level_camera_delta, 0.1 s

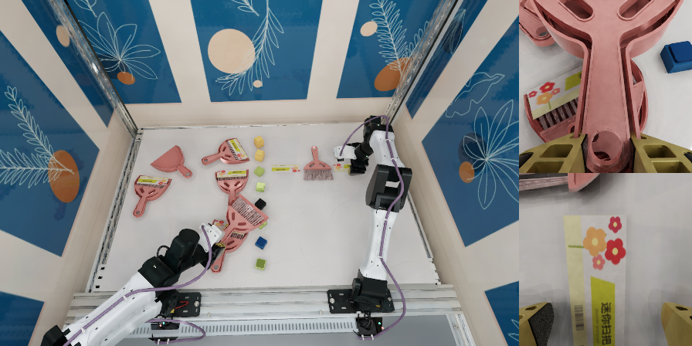R 359 951 661, -20 97 16, -2 -17 99, 71. L -149 901 313, 52 65 56, 74 -1 -68, 23. Camera 974, -1 84 55, 100 1 0

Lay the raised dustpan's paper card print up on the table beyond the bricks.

R500499500499500500501 L500500500500500500477
